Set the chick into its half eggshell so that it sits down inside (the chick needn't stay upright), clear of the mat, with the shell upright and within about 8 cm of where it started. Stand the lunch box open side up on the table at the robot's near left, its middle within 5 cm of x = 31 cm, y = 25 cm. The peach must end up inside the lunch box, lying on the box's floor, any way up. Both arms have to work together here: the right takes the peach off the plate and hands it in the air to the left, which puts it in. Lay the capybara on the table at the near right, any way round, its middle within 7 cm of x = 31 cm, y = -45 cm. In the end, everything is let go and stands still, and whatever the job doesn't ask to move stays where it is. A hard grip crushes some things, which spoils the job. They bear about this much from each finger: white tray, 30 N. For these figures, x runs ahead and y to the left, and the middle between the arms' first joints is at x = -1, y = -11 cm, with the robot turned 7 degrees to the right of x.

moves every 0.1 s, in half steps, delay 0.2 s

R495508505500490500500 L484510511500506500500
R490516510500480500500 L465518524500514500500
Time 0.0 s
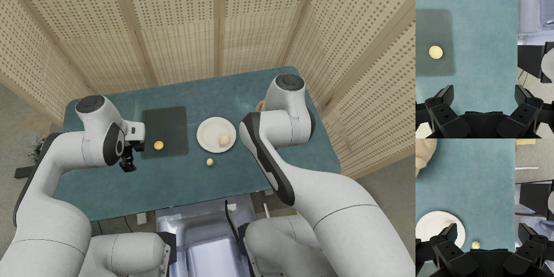C565 R549693334501600498512498401085e561607218 L427697319502600494511494401085e436607206

R480528519500464500500 L449528535500520500500
R473542526500454500500 L435536543500524500500
R470552529498446500500 L430542548498526500500
R472558530498442500500 L430542550498526500500
R474560530498442500500 L430542552498528502500
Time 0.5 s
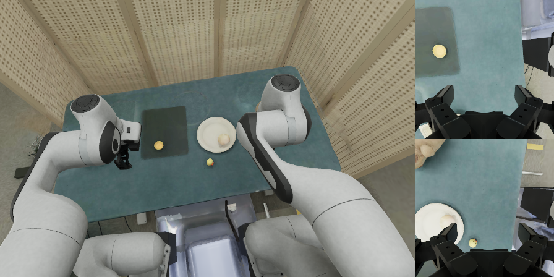C565 R545696337501600499531499405085e562606222 L421700323502600496501496400085e435605211

R476558530498442500500 L430542552498528502500
R476558530498440500500 L430540552498528502500
R476556530498440500500 L430540550498528502500
R476556530498440498500 L428542550498528502500
R476556532498440498500 L428542550500528502500
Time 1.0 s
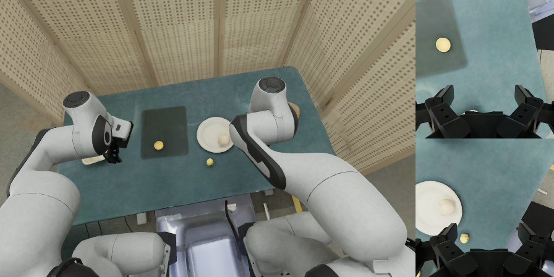C565 R540705342501600499563499422085e563603232 L410706331502600496485497401085e432601223

R474554534498440498500 L428542550500528502500
R474554534498440500500 L428542550498528502500
R475552536498442498500 L428542550497528504500
R475552538498442498500 L428544552497528504500
R474552540498442498500 L428544552499528504500
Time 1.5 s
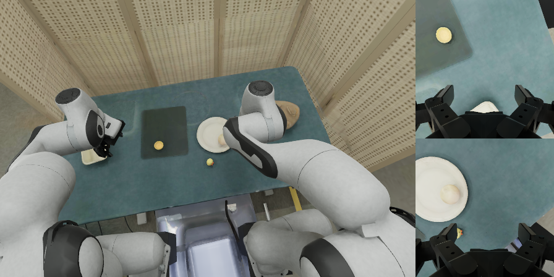C565 R534713347500600500586500449085e562601242 L398712339502600497470498405085e429600236

R474552540498440498500 L428544552498528502500
R474552540498440498500 L430544552498528502500
R474552540498440498500 L432544553498528500500
R472554540498440498500 L433546553500526498500
R472554540498440500500 L433546553500526498500
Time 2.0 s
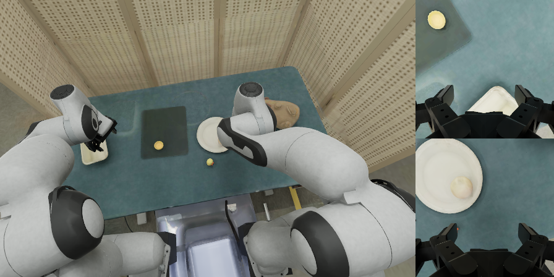C565 R529721352500600500599500483085e559600253 L386718346499600497455497411085e426601249

R472554540498442500500 L433546553500526498500
R470554539498442500500 L433546555500526498500
R469554539498442500500 L433546555500526498500
R467556539498442502500 L433548555500526498500
R465556538498444502500 L433548555500526498500
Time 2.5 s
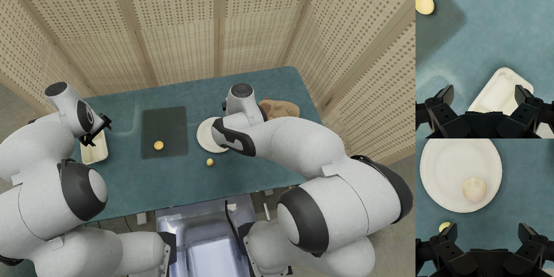C565 R524729358502600501598498520085e555601264 L375724354499600497442498419085e423604263

R465556538498444502500 L433548555500526498500
R467556537498444502500 L433548557500526498500
R465556536498444502500 L433548557502526498500
R470550531498452502500 L432548559502526498500
R471544527498460502500 L435550557502526498500
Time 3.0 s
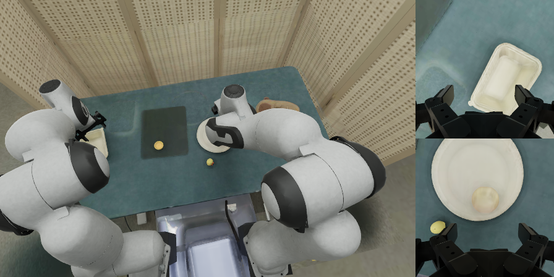C565 R519737363501600501585498553085e549603274 L364730362499600498430498429085e419609275

R478532520498474502500 L436550560500526498500
R483522513498486502500 L436550560502526498500
R488514508499494504500 L436550560503526496500
R491510504 L439548558501526496500
R491508503 L455540545501520496500
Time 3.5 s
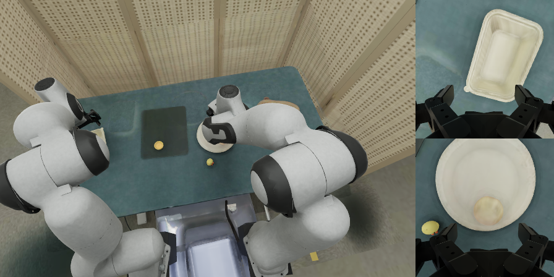C565 R516741366501600500575499566085e546605280 L353737370498600499420498441085e414616285

R493510503 L460536542501518496500
R495510503 L469532537501516494500
R498508502 L471530535499516494500
R498504502 L477526528499512494500
L479524525499512494500
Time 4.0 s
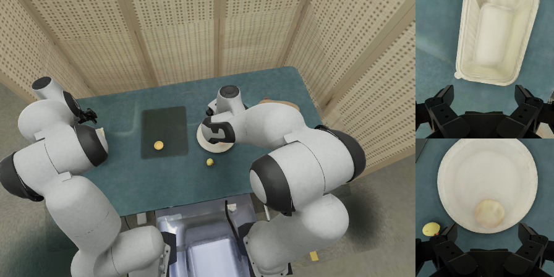C565 R515742366500600500575500566085e546605280 L344741376497600500414498450085e409623291

L484522521499510494500
L487520518499510494500
L489520516497508493500
L489520516497508491500
L489520516499508492500e470526509
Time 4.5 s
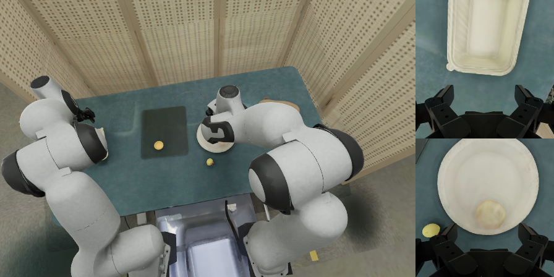C565 R515742367500600500575500566085e545606281 L340744379497600500411497455085e406627294

L491518515499506494500e470522507
L494516509499506494500
L495512503497504495500
L498510502496504497500
L500510500494504497500
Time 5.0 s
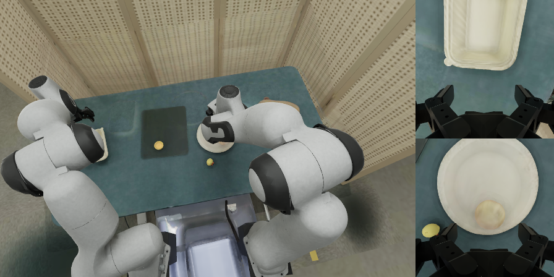C565 R515742367500600500575500566085e545606281 L339745381499600502410500456085e404629295

L500510500494504497500
L498510500496504499500
L496506499
L498504500
hold
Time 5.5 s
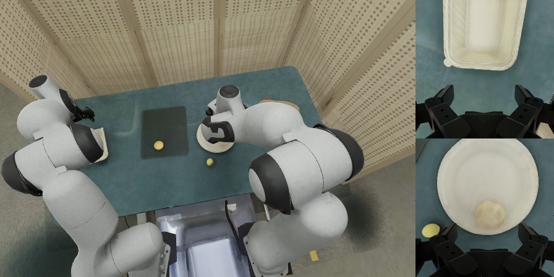C565 R515742367500600500575500566085e545606281 L339746381500600500409500458085e403630295

hold
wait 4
R504520501 L498518498
R508540503 L496536497
R509560504498498498500 L496552499
R509574506 L494562501
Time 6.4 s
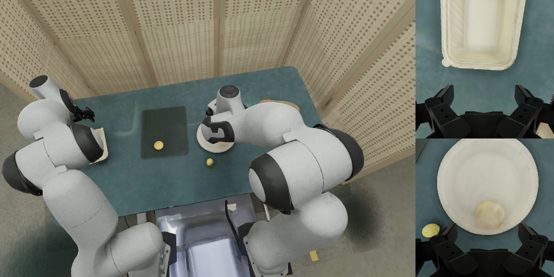C565 R516743367500600500575500566085e545606282 L339747381500600499409500458085e402631296

R505576507 L491562506
R503572509 L488556512e474532511
R499564508 L487548514506498501500e474530508
R496556509 L485542516506498501500
R496546511 L485534514506496503500
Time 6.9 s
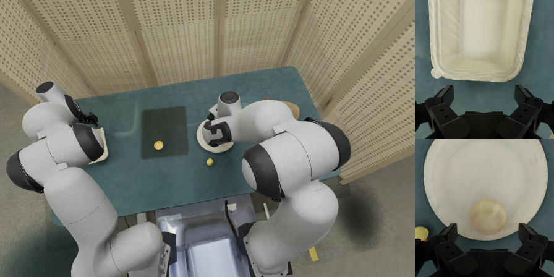C565 R517754366501600499574500567085e542609288 L339757380502600497409500459085e400635298

R496540511 L487530514505496505500
R496532513 L489524514505496505500
R496526513 L491520515505496505500
R496520513 L499514504505496505500
R496516513 L509508494505496505500e494488487
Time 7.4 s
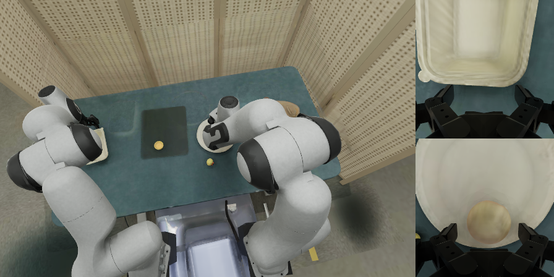C565 R518759366501600499574500567085e541612292 L338762380502600497409501458085e397638298

R496512513502500502460 L521506475505496505500e500472478
R494512513502500502460 L534502459506496503500
R496510511502500500460 L548498436504494503500
R497508508502500500460 L559490419504494503500
R497506504500500500460 L562484418504494503500
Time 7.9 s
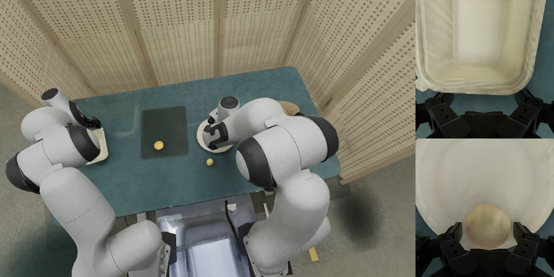C565 R517760367500600499574500567062e540613293 L340765377502600498409501459085e397636297

R500504500500500500460 L567482413504494503500
R500504500500500500460 L567482409505494505500
R500504500500500500460 L565484410505494505500
L568484407505494505500
L570484405503494505500
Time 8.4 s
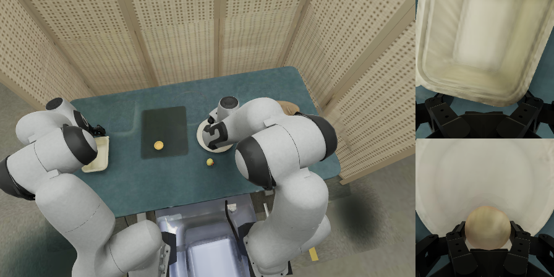C565 R517761367500600500574500567056e540613294 L350765364502600498409501459085e400628291

L567484411503494505500
R500482500 L569482409503494505500e533440439
R498462500 L570482407505494505500e534440437
R498448500 L565484412505494505500
R489424494497502504490 L565484408505494505500
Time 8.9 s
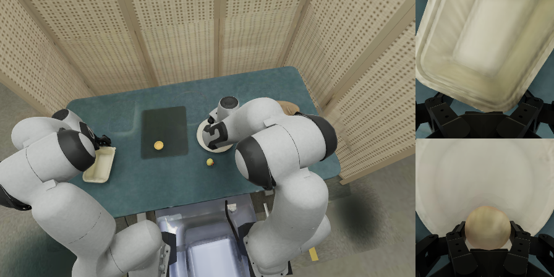C565 R517760368500600500574500567056e540613293 L360764351502600497409501459085e405620284

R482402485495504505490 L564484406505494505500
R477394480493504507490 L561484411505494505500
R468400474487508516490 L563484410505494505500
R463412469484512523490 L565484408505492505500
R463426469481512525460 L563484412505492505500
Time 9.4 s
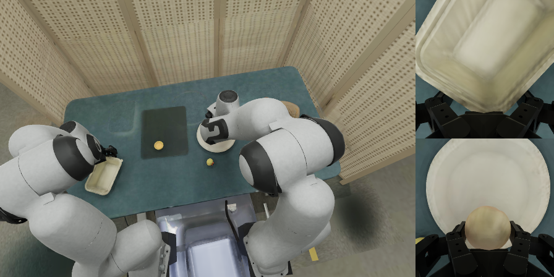C565 R512750369496600499576504565052e542610289 L370764337502600497408501460085e409613277

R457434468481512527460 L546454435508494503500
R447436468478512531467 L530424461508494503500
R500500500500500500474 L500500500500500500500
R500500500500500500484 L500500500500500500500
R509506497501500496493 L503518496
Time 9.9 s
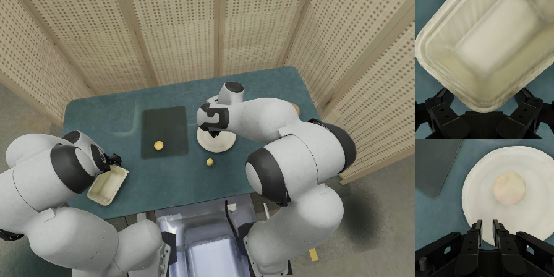C565 R504742367479598492579522558007e544608285 L376759329501600498408500460085e413609271

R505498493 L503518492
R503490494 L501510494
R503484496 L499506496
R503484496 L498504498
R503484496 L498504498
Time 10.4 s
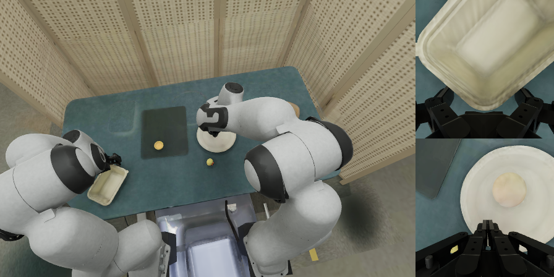C565 R504745367481598492578520559002e544608287 L376761329502600497408501460085e413609271

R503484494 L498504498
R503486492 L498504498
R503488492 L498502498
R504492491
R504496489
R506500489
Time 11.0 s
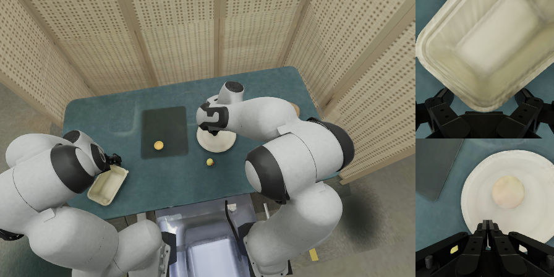C565 R504743368480598493579520558002e544608286 L376761328502600497408501460085e413609271

R506502489
R505502493
R503500496
hold
hold
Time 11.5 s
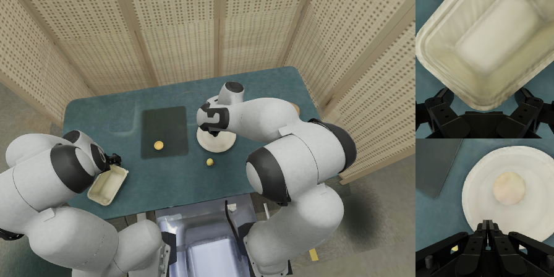C565 R505743366481598492579520558002e545608285 L376761329502600497408501460085e413609271

hold
hold
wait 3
R498502510501500496514 L510498490
R496502520503502492511 L522498480
R494502535504504489530 L532498471
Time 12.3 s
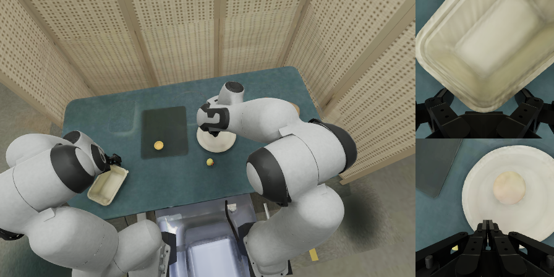C565 R505743366482598492579520558004e545608285 L376762328502600497408501460085e413609271

R489504549506506487521 L539496466
R485506558507508483539 L537488474
R482512564507508483530 L533482484
R485518562505508483540 L525460498
R486520556505506485532 L517444507
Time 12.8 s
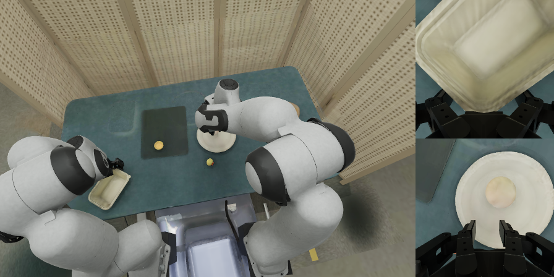C565 R505741371490599496582510556043e544608286 L380763323502600497408501460085e414608269

R489520549502504488523 L512436510
R491518541502504490514 L513438506
R494514533501502492505 L514450501
R493512529501502494510 L514458499
R493512525501502494510 L515466497
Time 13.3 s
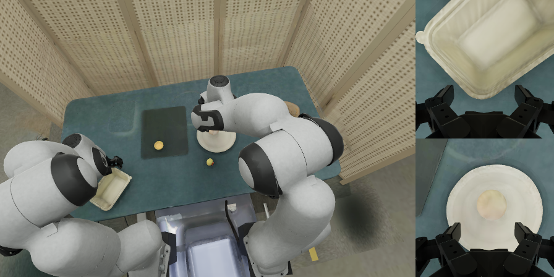C565 R504742377497600499584503553075e541610289 L380755325501600499408500461085e418605264

R494512523501502496507 L517468497494498497500
R494512523 L515468497494498497500
R494512521501500496500 L515468497
R494512523 L514468499
R492512521501500494500 L514470499
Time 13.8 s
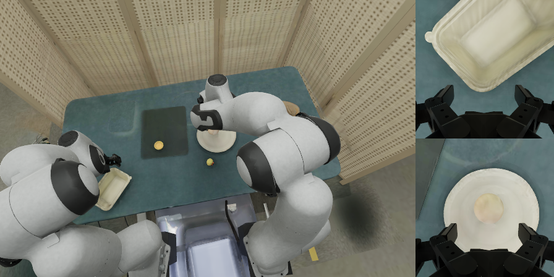C565 R504742379498600499585502553085e540611290 L380751325501600499408501461085e420603260

R492512519 L514476499
R493512517 L514482499
R493512515 L514486499
R495512515 L514488499
R496510513 L512490500
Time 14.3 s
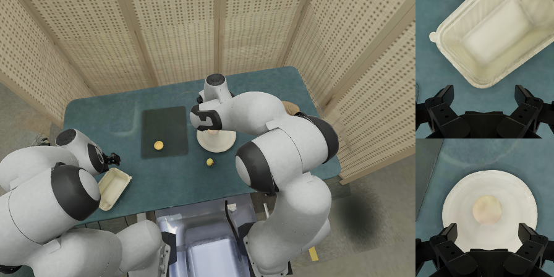C565 R503743380500600500585500552085e539612291 L380749325501600499408501461085e422603258

R496508511 L506490501
R497504506 L502494502
hold
hold
R500496498 L498502502
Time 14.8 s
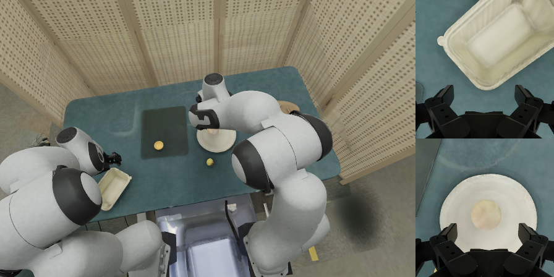C565 R503744382501600500585499553085e538613293 L382747324502600497408501460085e423602256

R500496498 L498502502
R501496496 L498502502
R501498496 L498504502
R501498496 L498504502
R501498496 L498504502
R501498496 L498504502
R501498496 L498504502
R501518496 L509498504497494493500
R501540494 L523492508494488487500
R499558494 L540482515490478476500
R498572498 L555474524488472467500
R495572503 L565470532486468463500
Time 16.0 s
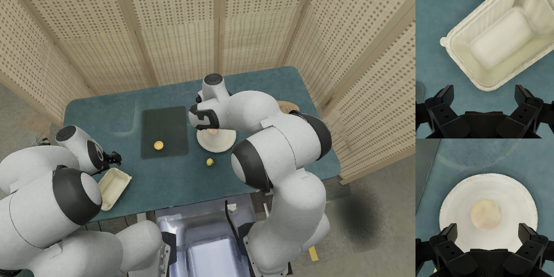C565 R503746381502600499585499553085e537614294 L384746324506600494410503456085e423602257

R493568505 L569468535487468461500
R491558506 L570470537487466461500
R491548506 L571472535485466461500
R490538508503500505500 L571472535485464459500
R490530508503502505500 L570472537485464459500
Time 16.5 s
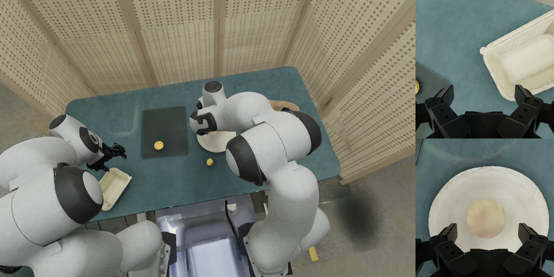C565 R504756380503600498585499553085e535618298 L395740328530594487423516438085e422603258

R492522511503502505500 L568472539485464459500
R492518511503502505500 L568472539485464459500
R490514512503502505500 L566470538485464459500
R490512512503502505500 L564470538485464459500
R490512512503500505460 L562468538487464459500
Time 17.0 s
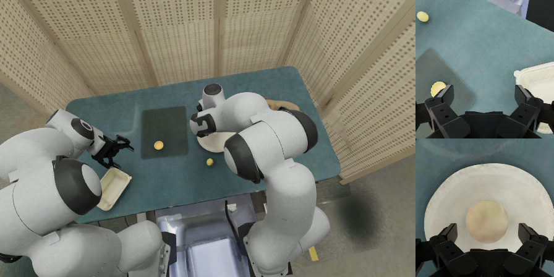C565 R504759380503600498585499553085e534619300 L408734332555582485443524421085e420604262

R492512511503500505460 L562468538487464459500
R495510507501500504460 L560468537487462459500
R497506506501500504460 L560466537485462459500
R498502502500500502460 L560466537485462459500
R498498502500500502460 L560466537485462459500
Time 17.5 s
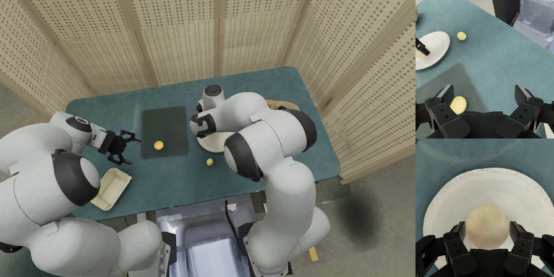C565 R503760381501600500585499552054e534620301 L421728337575565491467525409085e418606266

R498498500500498500460 L558466539487462459500
R498498498500498500460 L558466539487462459500
R500472498500498500460 L558466537485462459500
R500446498 L561466533485460461500
R494418491497500504490 L558468529486462463500
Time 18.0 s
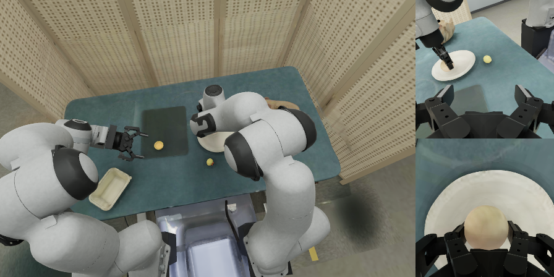C565 R502760382500600500586500552052e535619300 L432721343590544502492519402085e416607269

R487396479495500505490 L555470524486464465500
R487400473493500507490 L543476518489470472500
R478408464489504518490 L543474520489468470500
R472420454482506529490 L545472522488464467500
R466432443479508537490 L541474522489466470500
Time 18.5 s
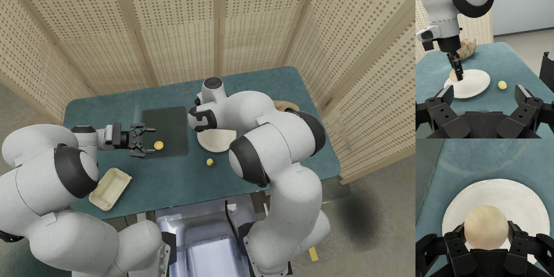C565 R498747382495600500586504551052e538615296 L442716347596525514512509401085e416608270

R460436438476508540490 L536480517491470474500
R455438433476510540490 L521486510495478485500
R452438430478510541490 L509492506497484491500
R450438428478508543490 L499494504501488496500
R450438426478508543490 L497494504502488498500
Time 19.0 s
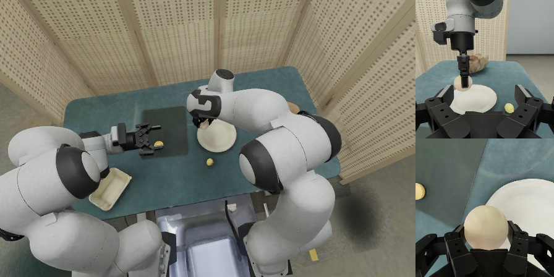C565 R487736376468594489584534542052e542611291 L449713350596513524524499403085e416608270

R452436426478508543490 L495494503502488498500
R454436429478508543490 L495496503502490498500
R454438429478508541490 L496496501502492500500
R459442434481508539490 L498498500502494500500
R472456442484506530490
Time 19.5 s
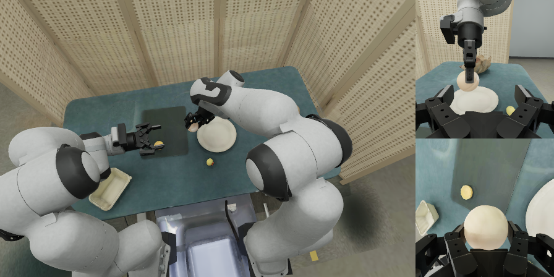C565 R475725367441578480572562530052e545609287 L449713350596511527528498404085e416607270

R479462447486504524490
R483466450488504520490
R484468452489502518490
R488470455491502517490 L500506502
R493474458492502513490 L500506502
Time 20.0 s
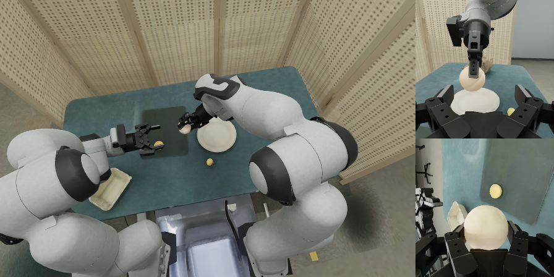C565 R468719361427565478561576521052e546607285 L449712350595511529529499404085e417607269

R497478461492500511490 L500506502
R499480463492500511490 L500504502
R499480463494500511490
R498480465494500511490
R500482465494500509490
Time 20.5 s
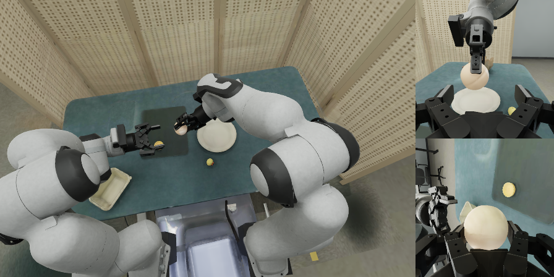C565 R465716359422558477556581517052e546607285 L449712350595512529529500404085e417607268

R504486468495498505490
R507488471
R509490471
R511490474
R511490474
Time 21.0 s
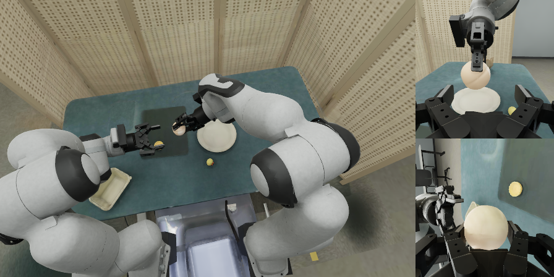C565 R463715358420555477553583516052e547607284 L449712350595512529529500404085e417607269

R510492477
R507494483
R504498491
R501500496
hold
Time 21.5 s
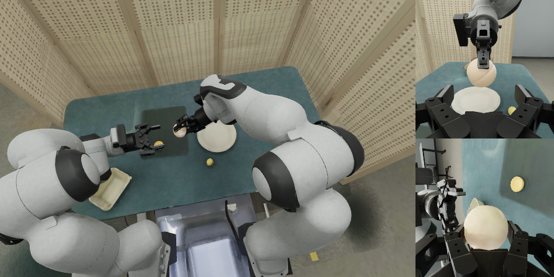C565 R465714355420554476552584515052e547606282 L449712350595512529529500404085e417607269

hold
R499502504
R499502504
R499502504
R499502504
R499502504
R499502504
R499502504
R499502504 L519500508
R499502504 L540502515
R499502504 L557502521
R497502504 L565506522
R497502504 L550506513
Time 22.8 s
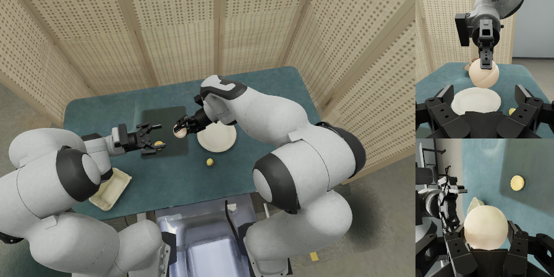C565 R465714354420555476552584515052e547606282 L452712352595511529530500404085e417607269

L545506510
L537506509
L529506507
L530506505
L528506505
